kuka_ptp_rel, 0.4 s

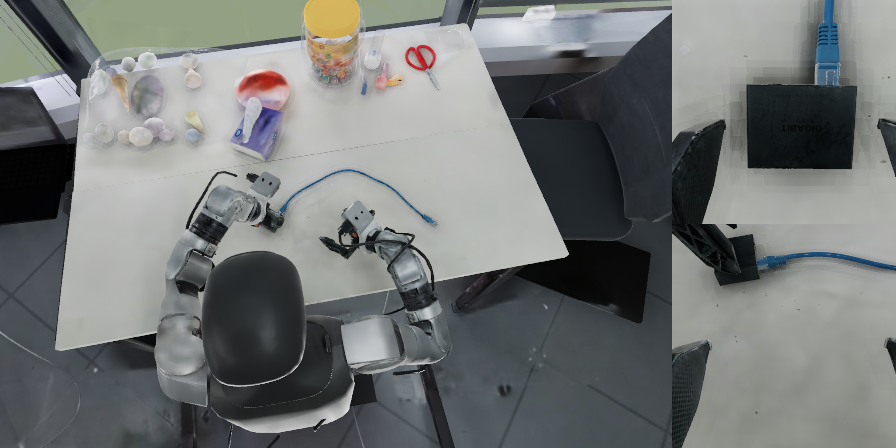R joints -9 -39 -7 -28 31 49 37, 290 -132 78, 63 62 -46, 67 -74 -9, 86. L joints -76 20 -39 33 -54 80 2, 362 23 34, 28 -22 -93, -63 -77 -1, 74. Camera -68 -80 900, 40 -6 -91, -17 -99 -1

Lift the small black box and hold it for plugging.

L: PTP_REL {A1 -1.15, A2 -1.06, A3 -3.83, A4 4.75, A5 0.33, A6 -3.88, A7 -3.08}
L: GRIP(72.2)
